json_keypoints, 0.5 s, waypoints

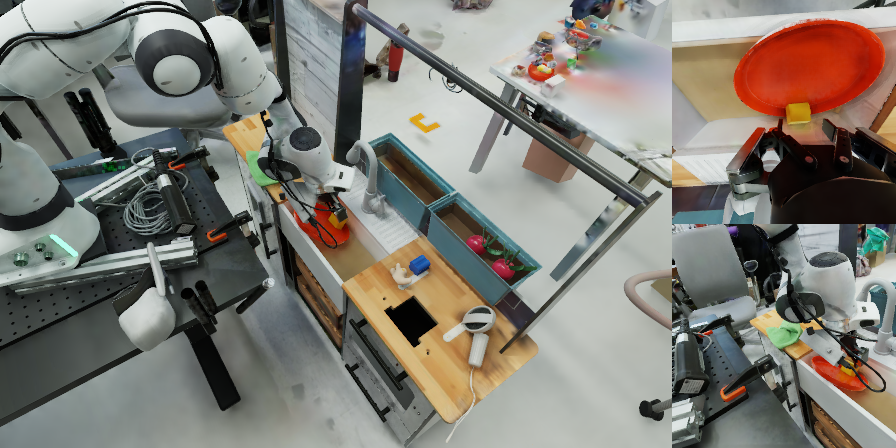R 627 -68 -26, 26 4 -97, -2 100 4, 67. Camera 245 -728 927, 30 52 -80, 87 -50 1
{"arm": {"points": [595.8, -73.2, 90.2, 627.6, -111.7, -27.3, 625.6, -24.3, -23.9]}}

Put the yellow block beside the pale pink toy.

{"arm": {"points": [602.8, -68.6, 48.4, 633.3, -110.2, -68.4, 633.6, -22.6, -66.7]}}
